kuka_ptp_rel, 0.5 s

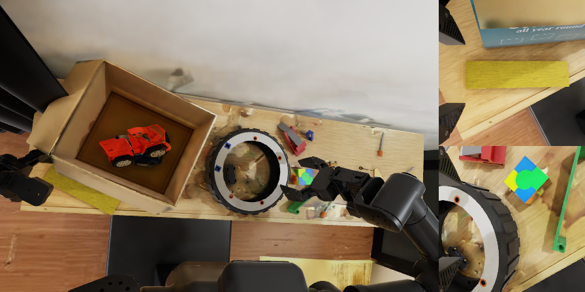R joints -102 -87 90 -135 82 -79 -1, 296 -258 129, 14 31 -94, -79 61 8, 98. L joints -43 116 -63 -112 9 -28 -61, 241 455 97, 1 -20 -98, -90 43 -10, 82. Camera 277 230 1019, 9 -27 -96, 8 -96 28

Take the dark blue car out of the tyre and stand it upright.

R: PTP_REL {A1 8.23, A2 9.36, A3 -0.02, A4 -6.19, A5 36.32, A6 16.43, A7 -31.11}
R: GRIP(97.5)
L: GRIP(81.9)
